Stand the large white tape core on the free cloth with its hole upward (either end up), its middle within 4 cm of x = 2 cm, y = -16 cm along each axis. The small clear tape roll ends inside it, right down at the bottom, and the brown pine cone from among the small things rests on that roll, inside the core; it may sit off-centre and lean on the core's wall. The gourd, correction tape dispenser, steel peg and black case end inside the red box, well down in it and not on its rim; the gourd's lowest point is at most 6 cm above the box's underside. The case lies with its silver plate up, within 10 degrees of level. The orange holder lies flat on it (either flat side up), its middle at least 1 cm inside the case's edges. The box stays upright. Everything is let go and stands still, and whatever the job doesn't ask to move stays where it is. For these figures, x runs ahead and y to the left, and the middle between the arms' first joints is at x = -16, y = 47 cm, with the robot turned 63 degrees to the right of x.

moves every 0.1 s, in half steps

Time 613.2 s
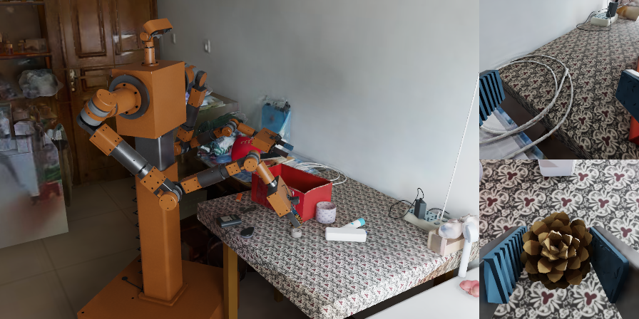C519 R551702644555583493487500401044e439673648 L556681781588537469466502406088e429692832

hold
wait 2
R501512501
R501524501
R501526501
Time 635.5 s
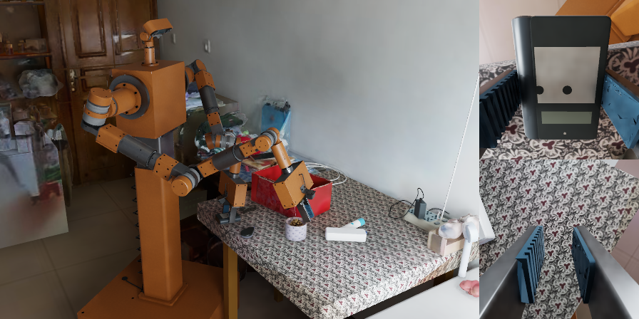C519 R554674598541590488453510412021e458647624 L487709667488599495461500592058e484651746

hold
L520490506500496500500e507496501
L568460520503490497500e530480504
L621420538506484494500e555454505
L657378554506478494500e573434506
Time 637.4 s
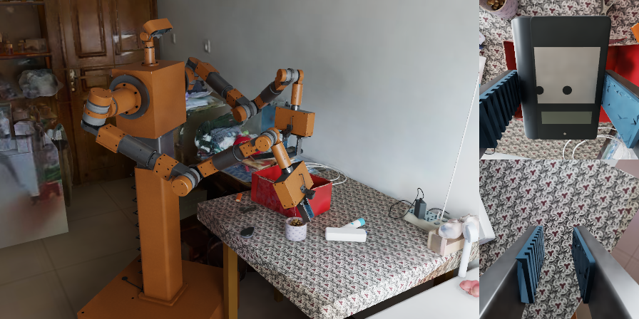C519 R554674598541590488453510412021e458647624 L550658696493599491428501570058e511624754

L570712529500478503500e490594538
L560726550503480500500e484600544
L542700560506486500500e481584541
L519630545506492500500e486552525
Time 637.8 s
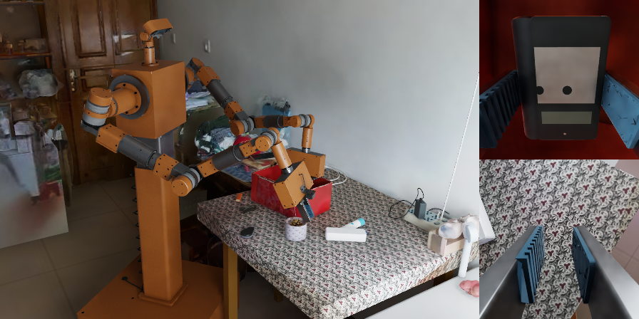C519 R554674598541590488453510412021e458647624 L562701706494600493420500560058e509642761

L503550520e493520510
L501506501
hold
hold
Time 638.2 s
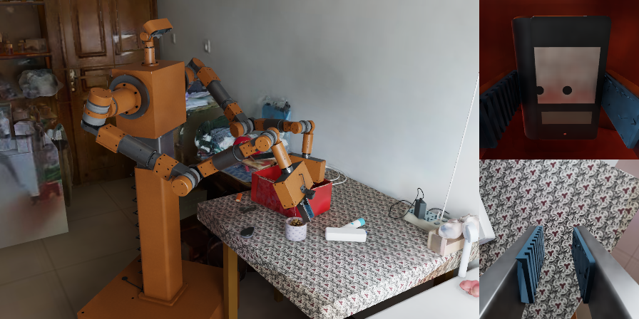C519 R554674598541590488453510412021e458647624 L563705707494600493419499559058e508644762

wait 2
L499510499
L500518500
L499520501
L499518501
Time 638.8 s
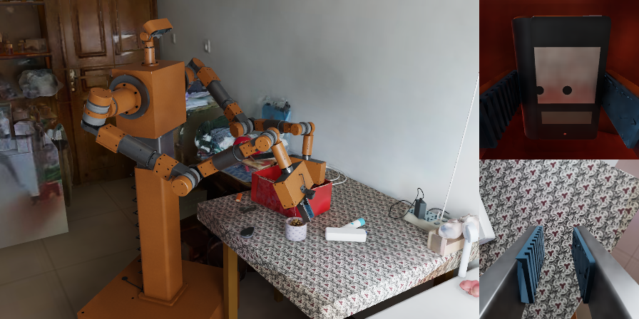C519 R554674598541590488453510412021e458647624 L563707707495600493419500559058e508644762

L499516501
L500514500
L500514500
L499512501
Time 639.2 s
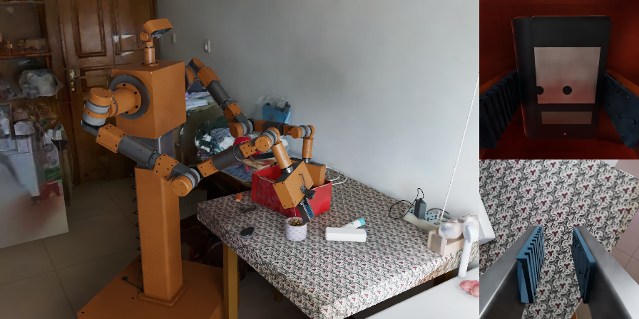C519 R554674598541590488453510412021e458647624 L563710707495600492419500559058e508645763

L499510501
L500510500
L500506500
L500500500500500500514
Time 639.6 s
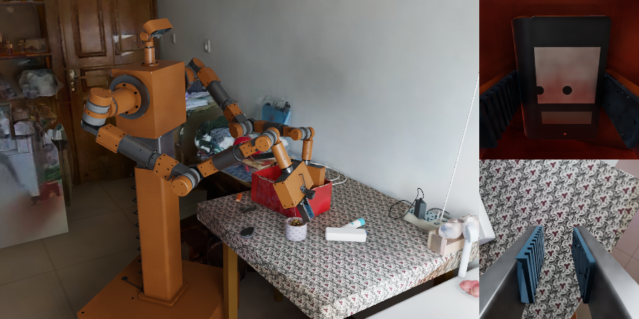C519 R554674598541590488453510412021e458647624 L563711707495600493419500559061e508645763

L500500500500500500513
L500500500500500500506
hold
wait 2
L500492500
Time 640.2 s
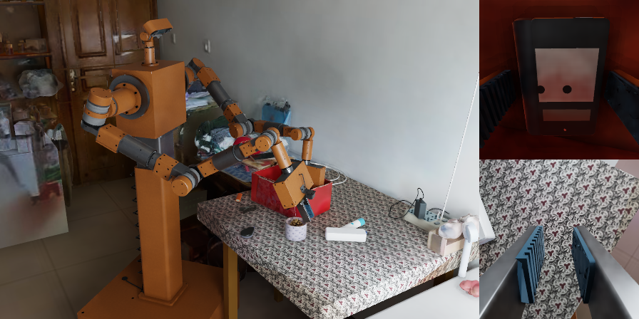C519 R554674598541590488453510412021e458647624 L563711707494600493419500559070e508645763

L501484501
L500482500
L500480500
L500488500
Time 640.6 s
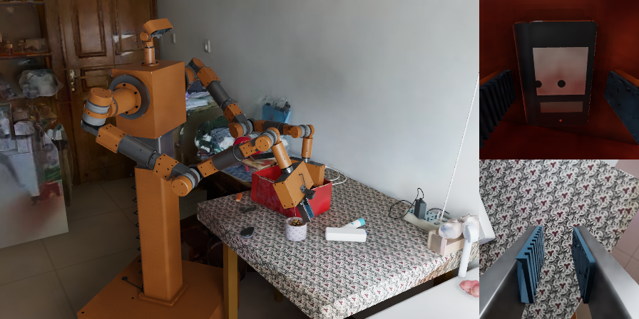C519 R554674598541590488453510412021e458647624 L562709707494600493420499560070e508645763

hold
hold
hold
L494476486496498501500e501496499
L476418456487496504500e503482489
